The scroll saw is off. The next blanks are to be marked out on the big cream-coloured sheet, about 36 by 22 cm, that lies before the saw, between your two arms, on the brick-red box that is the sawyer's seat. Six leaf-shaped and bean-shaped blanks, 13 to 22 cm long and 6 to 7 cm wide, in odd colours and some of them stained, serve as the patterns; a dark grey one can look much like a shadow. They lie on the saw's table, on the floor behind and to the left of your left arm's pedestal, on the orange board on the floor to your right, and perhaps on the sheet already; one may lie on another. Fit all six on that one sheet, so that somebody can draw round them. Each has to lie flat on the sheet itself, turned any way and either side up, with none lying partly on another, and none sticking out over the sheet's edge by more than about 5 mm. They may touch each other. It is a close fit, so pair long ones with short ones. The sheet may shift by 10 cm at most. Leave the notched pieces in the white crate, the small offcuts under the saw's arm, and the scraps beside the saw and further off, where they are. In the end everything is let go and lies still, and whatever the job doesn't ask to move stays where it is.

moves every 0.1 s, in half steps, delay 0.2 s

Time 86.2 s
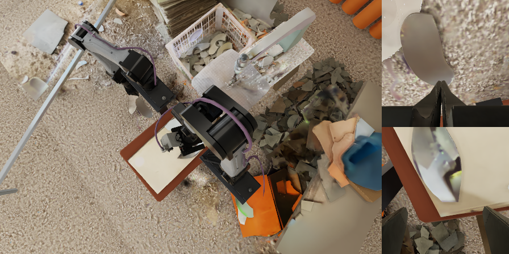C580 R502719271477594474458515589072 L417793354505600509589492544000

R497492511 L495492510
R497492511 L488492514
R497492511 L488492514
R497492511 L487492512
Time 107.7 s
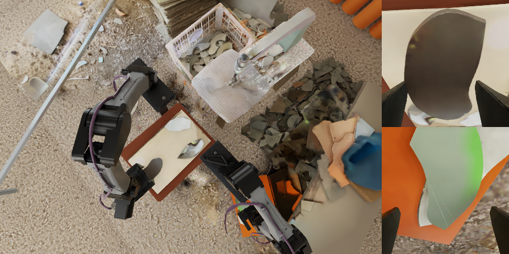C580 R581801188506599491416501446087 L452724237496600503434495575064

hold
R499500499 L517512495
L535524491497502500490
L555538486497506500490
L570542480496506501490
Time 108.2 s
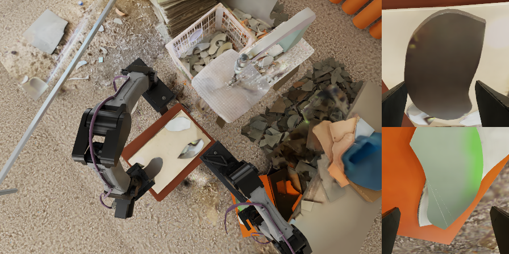C580 R581801188506599491416501446087 L453725238496600504435494576064

L562534482497506500490
R499514496 L554528476494508500490
R498526491 L544520466492510500490
R498532491500498500500 L542516460490508501490
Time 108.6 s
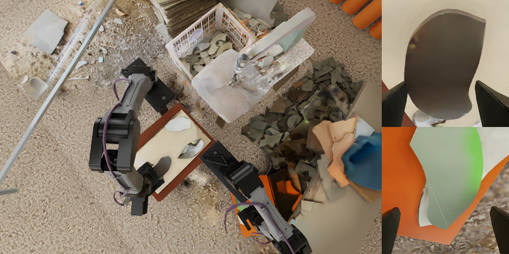C580 R581802188506599491416501446087 L462733240496600507436493576064

R496528493 L540514461490506501490
R497522494 L535510464489506499490
R499512493 L526504466492504500490
R500510494 L516504467492502500490
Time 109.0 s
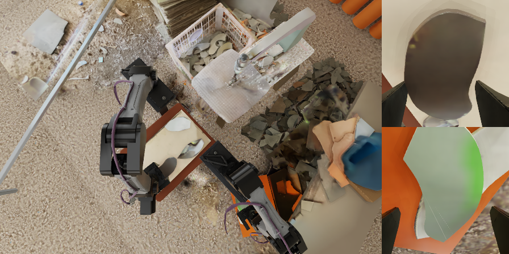C580 R581807187506599491416500446087 L467737239496600507438492578064

R499512496 L512506468492502500490
R499514499 L510506472492500500490
R496516501 L510506472492500500490
R497516500 L510506469492500500490
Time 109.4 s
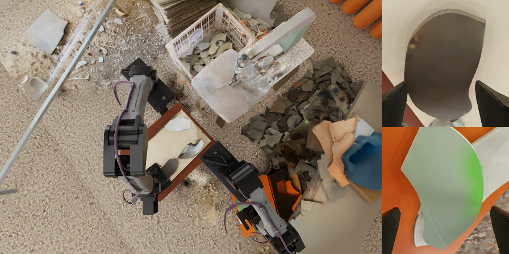C580 R581809186506599491416500446087 L468738238496600506440493580064

R499512499 L510504469492498500490
R500506497 L510500469492498500490
L509498471492498500490
L510498472492498500490
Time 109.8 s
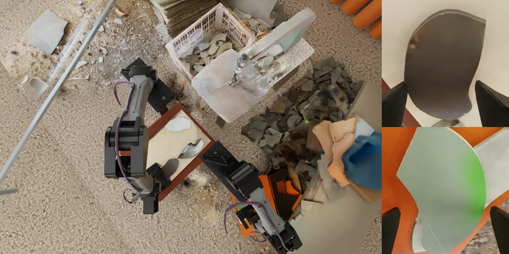C580 R581812186506599491416500446087 L469740238496600506440493580064

L510498472492498500490
L510498472492498500490
L508498479493498501490
L505498488
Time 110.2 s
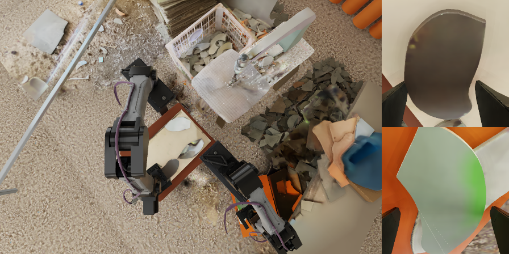C580 R581812186506599491416500446087 L469740237496600505440494580064

L502498493
L500498494
L499498496
hold
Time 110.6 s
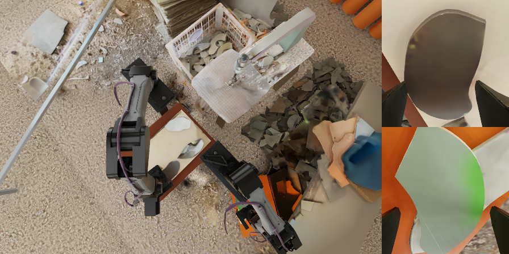C580 R581812186506599491416500445087 L470740235497600503439496579064

hold
hold
hold
R500498500
R500496500
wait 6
R504496496
R505496493
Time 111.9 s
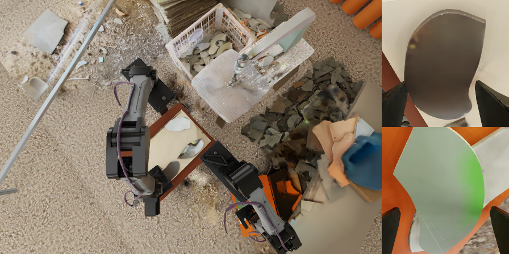C580 R580812187506600492416500445087 L470740235496600503439496579064

R506496492
R505496493
R506496492
R506496492
R506496492
R506496492
R506496492 L500496497500500500514
R506496492 L499496496499500499507
R505496493 L500492494499500499505
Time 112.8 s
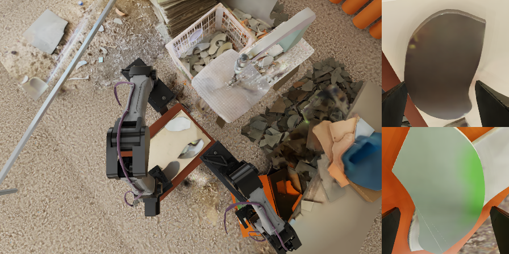C580 R580812187506600492416500445087 L470740235496600502439496579064

R505498493 L500492497
R504498496 L499484496
L500478497
L502458496
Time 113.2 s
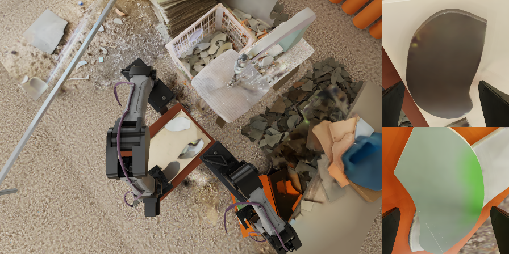C580 R580811186506599491416500445087 L470740234496600502439496579071

L502438496
L515416514496488501500
L526406535493474504500
L536404573498460507500
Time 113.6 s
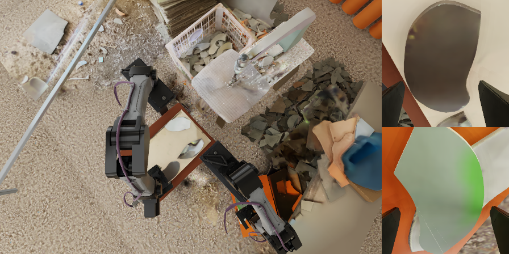C580 R580811186506599491416500445087 L470736234496600503439495579071

L536408594504452510500
L533408602502448511500
L530408602501446513500
L527410602501446513500
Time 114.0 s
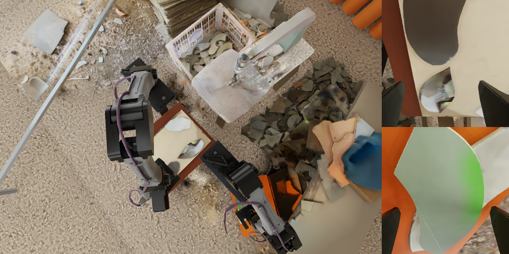C580 R580811186506599491416500445087 L477721244493600500426495567071

L526414603501446513500
L521418605501448513500
L520422606499448511500
L507448571500464508500
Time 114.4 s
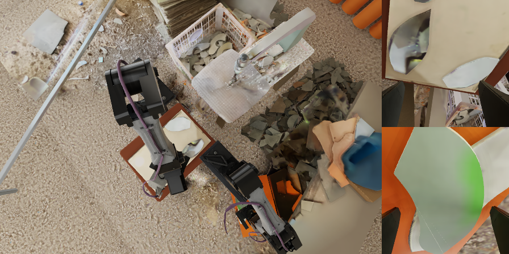C580 R580811186506599491416500445087 L484707259488599496410491543071

L495476539500480506500
L483498520504494504500
L482502522505496506500
L483500520504496504500
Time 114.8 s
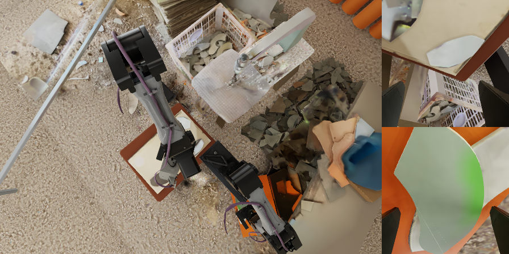C580 R580811186506599491416500445087 L488698268486599492404489526071

L483500520504498504500
L488498516
L494496505
L497496503
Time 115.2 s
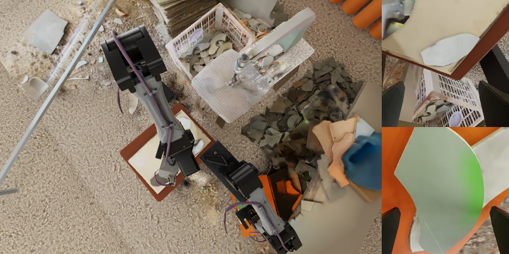C580 R580811186506599491416500445087 L487699270485599494404487525071

hold
hold
hold
hold
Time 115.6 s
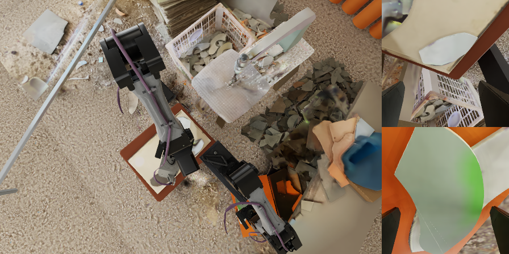C580 R580811186506599491416500445087 L486698270485599493404487525071

hold
R500500500500500500460 L507486520500490500513
R500498500500500500460 L513472539500480503513
R500498500500500500460 L524460557498470504508
R500498500500500500460 L528456561497464503500
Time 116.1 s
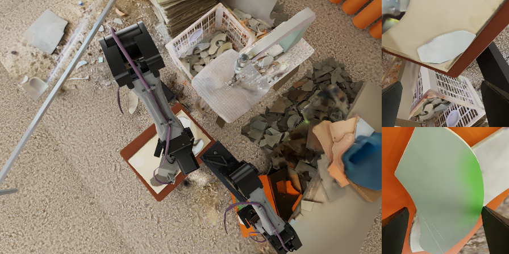C580 R580811186506599491416500445069 L486697273484599494404486523079

R499498501500500500460 L524460559497466503500
R497500503500500500460 L521462559496466504500
R497500503 L519464563497466505500
R497500505 L518468559497468505500
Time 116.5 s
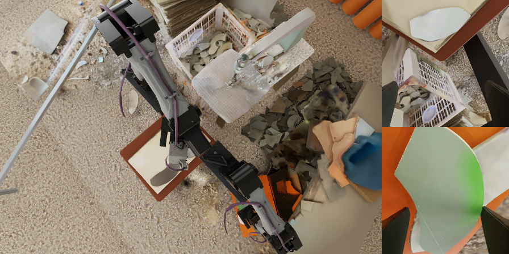C580 R581811186506599491416500445068 L490689283484598490401484504083

R497486505 L518470562497468503500
R496474504 L516472566497466503500
R500470500 L514476560497472503500
R505464509501490501490 L515480562497472503500
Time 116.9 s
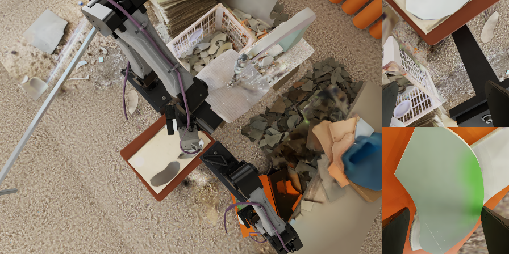C580 R580810186506599491416500445068 L493683295484598486403482483083

R506458522503478500490 L510482569497470503500
R503464527504476502490 L509486561497474503500
R508458539504466502490 L508490563496474501500
R509450549507460502490 L506494570497470503500
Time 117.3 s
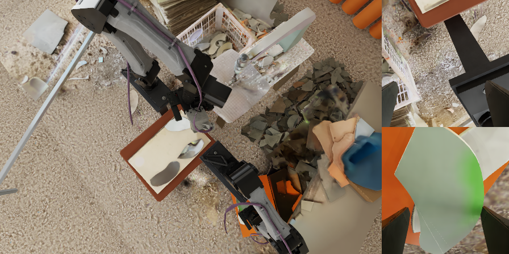C580 R580803187506600492418500443068 L494678306486597481409480463083

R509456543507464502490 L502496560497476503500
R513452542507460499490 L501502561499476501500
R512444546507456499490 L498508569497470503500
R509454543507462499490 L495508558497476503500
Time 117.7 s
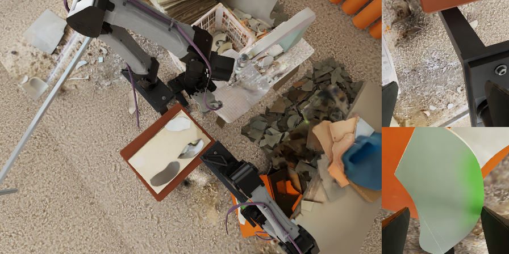C580 R580795193505600495428500430068 L495676317489597478419478446083

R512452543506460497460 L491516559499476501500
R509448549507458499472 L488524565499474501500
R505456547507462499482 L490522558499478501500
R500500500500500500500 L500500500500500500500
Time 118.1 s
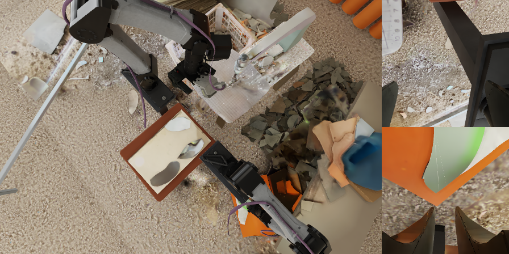C580 R581786199505600499442502419009 L493678328492596475431476431083

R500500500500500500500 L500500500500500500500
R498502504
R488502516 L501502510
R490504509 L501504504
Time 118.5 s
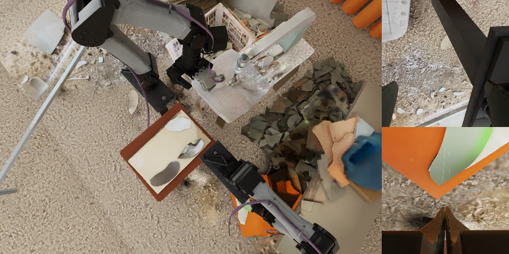C580 R583782200507600499448503415000 L492679330494596474435476428083

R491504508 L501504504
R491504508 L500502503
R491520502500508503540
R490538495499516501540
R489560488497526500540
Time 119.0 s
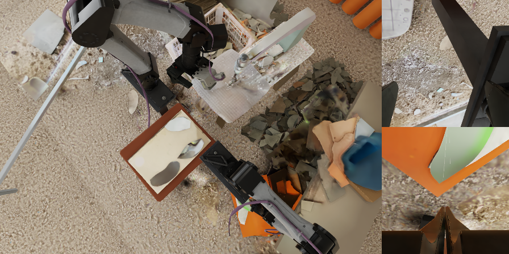C580 R583782200506600500448503415007 L492679331494596474436476427083

R479574495500530503540
R466574504501532504540
R467554508501524507522
R471546507500520506505
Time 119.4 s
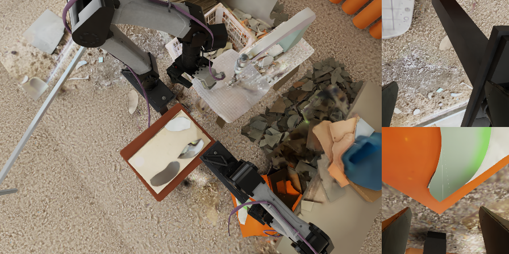C580 R585788196509600497440503420073 L492679331494596474437476426083

R476544503498518504500
R474546504498518504500
R470542508500516506500
R471540510501514504500
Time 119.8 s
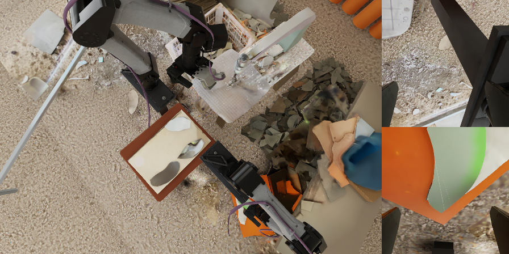C580 R585793195509599494433502426086 L492679331494596473437476426083

R474538507501514504500
R474538510501514504500
R472536511500514506500
R471532515501510507500
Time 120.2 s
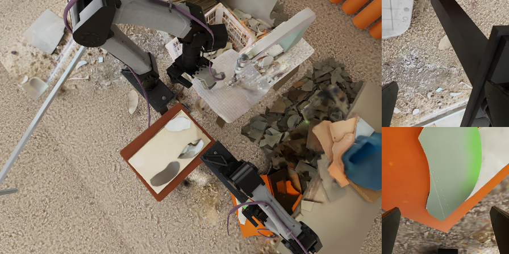C580 R585797194509599493429502430086 L492679331494596473437476426083

R471528515503508506500
R472524514503506506500
R474522516503504506500
R474522518503504506500
